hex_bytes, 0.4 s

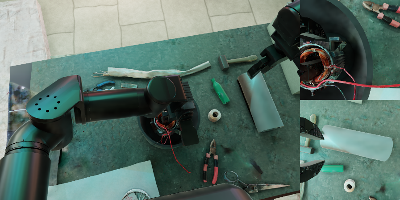R 411 693 351, 0 100 0, -91 0 -41, 52. L 97 794 191, 0 100 0, -98 0 -22, 52. Camera 870, 0 94 33, 100 0 0

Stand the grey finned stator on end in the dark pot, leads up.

8008008008008008007CE8027F36717FA7FE801797
